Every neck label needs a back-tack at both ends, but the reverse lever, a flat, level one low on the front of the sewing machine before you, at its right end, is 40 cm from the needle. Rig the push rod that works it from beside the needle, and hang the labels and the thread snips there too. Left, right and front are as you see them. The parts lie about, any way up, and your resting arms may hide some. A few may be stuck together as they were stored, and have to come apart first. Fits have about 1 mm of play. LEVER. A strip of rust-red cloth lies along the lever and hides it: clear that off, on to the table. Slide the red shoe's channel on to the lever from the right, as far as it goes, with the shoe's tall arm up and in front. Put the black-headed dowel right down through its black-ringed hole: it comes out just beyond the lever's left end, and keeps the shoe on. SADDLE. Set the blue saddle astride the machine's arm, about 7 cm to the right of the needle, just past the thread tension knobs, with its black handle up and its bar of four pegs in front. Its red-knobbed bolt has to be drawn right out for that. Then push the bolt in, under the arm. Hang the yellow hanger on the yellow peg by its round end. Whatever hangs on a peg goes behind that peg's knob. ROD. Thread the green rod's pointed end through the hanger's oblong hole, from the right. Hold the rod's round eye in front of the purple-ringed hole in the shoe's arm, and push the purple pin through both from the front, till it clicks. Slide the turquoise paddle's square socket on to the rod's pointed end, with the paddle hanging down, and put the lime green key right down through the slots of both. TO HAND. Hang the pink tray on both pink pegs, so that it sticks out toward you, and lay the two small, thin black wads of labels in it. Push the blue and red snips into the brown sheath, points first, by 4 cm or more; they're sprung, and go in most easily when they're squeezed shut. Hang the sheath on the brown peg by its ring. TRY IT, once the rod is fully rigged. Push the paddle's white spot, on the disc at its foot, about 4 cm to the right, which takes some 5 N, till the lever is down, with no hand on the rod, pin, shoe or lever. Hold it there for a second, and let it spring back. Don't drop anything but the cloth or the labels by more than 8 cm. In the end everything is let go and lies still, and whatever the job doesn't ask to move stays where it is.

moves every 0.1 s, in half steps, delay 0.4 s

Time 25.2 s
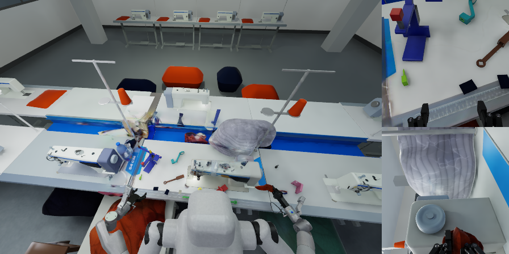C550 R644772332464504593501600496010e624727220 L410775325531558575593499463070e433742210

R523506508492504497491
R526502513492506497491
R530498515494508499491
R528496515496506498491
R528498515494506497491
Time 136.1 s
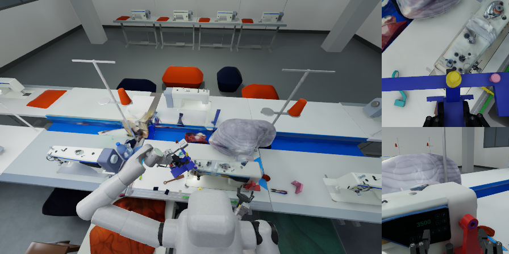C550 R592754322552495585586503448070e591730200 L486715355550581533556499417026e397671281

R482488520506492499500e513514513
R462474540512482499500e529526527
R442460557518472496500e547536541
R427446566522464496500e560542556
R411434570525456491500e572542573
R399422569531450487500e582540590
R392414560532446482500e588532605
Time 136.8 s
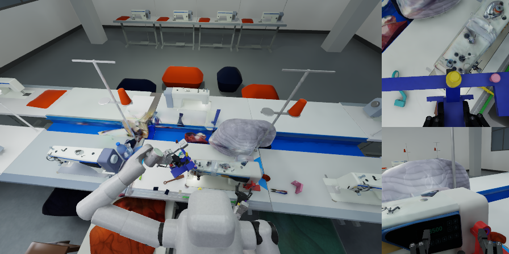C550 R586749329542488590591505458070e596734205 L486715355550581533556499417026e397671281

R387412549533446474500e591518617
R387414534535446468500e592500625
R394424522532448462500e590480629
R407436510531450456500e588456625
R422448504533456450500e581434616
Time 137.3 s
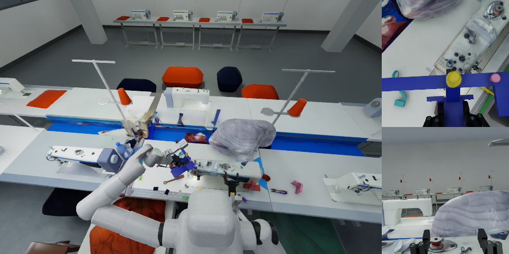C550 R560731344498463593600498502070e615740226 L486715355550581533556499417026e397671281

R442462504530462446500e574416603
R462476506528470443500e563402584
R485484512528478443500e553392563
R506490519524486443500e543388542
R527490525522494445500e534388520
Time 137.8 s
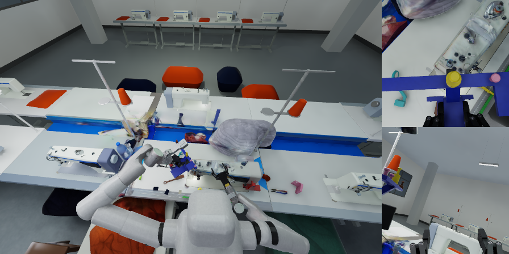C550 R538717347449453572585461535070e634732252 L486715355550581533556499417026e397671281

R541488530521500449500e524394501
R552486531517504456500e515406488
R556482530516508462500e510420477
R555480528513510468500e505434473
R551480525511510475500e501450472
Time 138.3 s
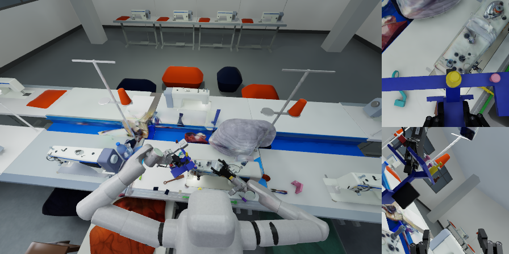C550 R537715350420473554550421534070e645707264 L486715355550581533556499417026e397671281

R540482520508508483500e500466478
R527490511505506489500e498480486
R513496505e499492494
R504500502
hold
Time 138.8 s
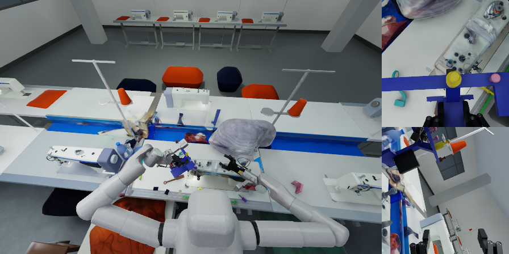C550 R550711356419491557526406523070e647690259 L486715355550581533556499417026e397671281

hold
hold
hold
hold
hold
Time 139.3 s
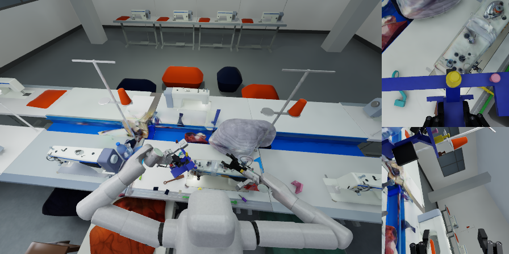C550 R551711357419492558524405521070e647689258 L486715355550581533556499417026e397671281

R498500502500498502500e500506504
R493500507502498504500e501518512
R481502514505496506500e501532526
R464500518507494507500e499546542
R446502520509490507500e495550561
R427504516511484505500e488546578
R409502514514480500500e480536595
R394504506515476494500e471520606
R387512496517472488500e464502609
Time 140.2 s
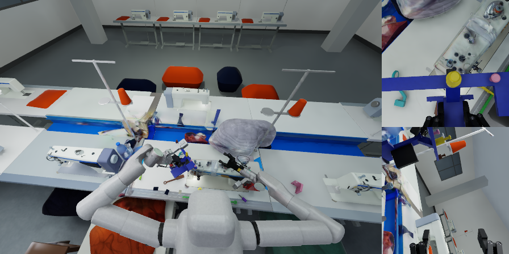C550 R545713360417487554527406519070e646695266 L486715355550581533556499417026e397671281

R388516492520472484500e457486607
R400522489520474478500e454470598
R416526485519476476500e455460583
R436526489520480478500e459456567
R457522495516484480500e465462548
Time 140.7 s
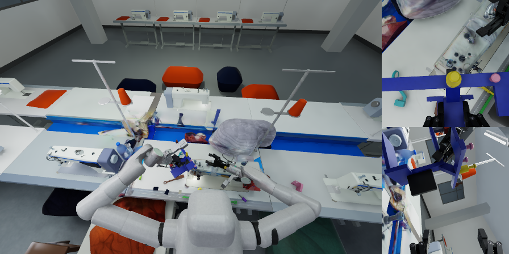C550 R523718360408488537518403513070e641700286 L486715355550581533556499417026e397671281

R476512499511490487500e479474528
R490502499504496496500e491488511
R496500498
hold
hold
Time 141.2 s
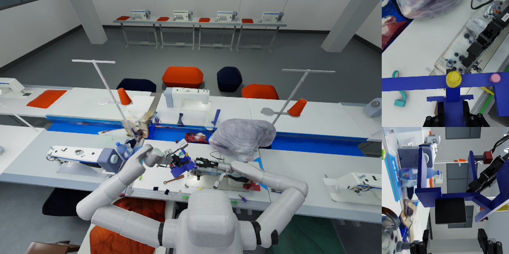C550 R506725358402503519497400500070e632692304 L486715355550581533556499417026e397671281

hold
R488500503
R479500506
R477502507
R478500504
R480500504
R482500504
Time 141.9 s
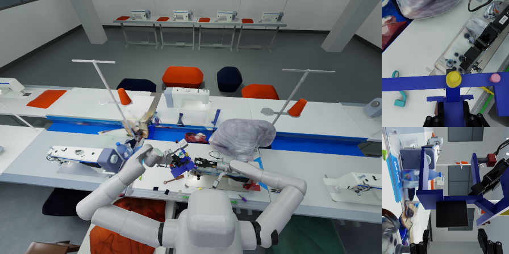C550 R504725358402503519497400500070e630691305 L486715355550581533556499417026e397671281

R488500503
R488500503
R489500505
R488500503
R488500503
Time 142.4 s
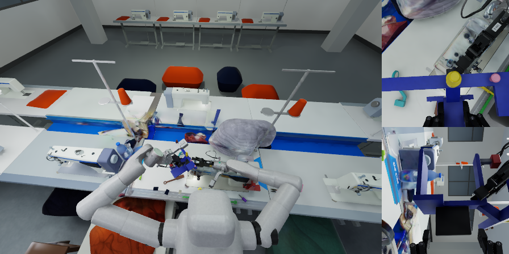C550 R499725359402503519497400500070e627692309 L486715355550581533556499417026e397671281

R488500503
R490500503
R490500503
R494500503
R494498503
